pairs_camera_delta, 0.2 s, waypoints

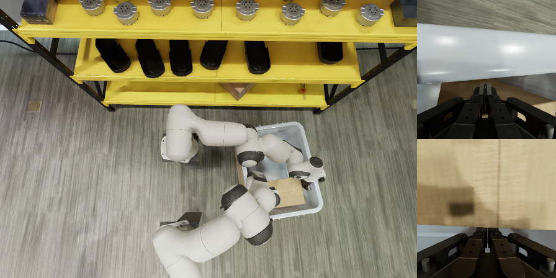R 309 364 1390, -7 17 98, 13 98 -16, 1. L 622 303 1395, 15 55 82, 13 81 -57, 2. Camera 1648, 0 -23 -97

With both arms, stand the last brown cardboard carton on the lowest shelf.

R: position x=+6 y=+0 z=+4 rotation rx=+0.5 ry=+3.8 rz=-0.3 grip=-1 | L: position x=-9 y=+10 z=+1 rotation rx=-1.3 ry=-4.2 rz=+3.2 grip=-1
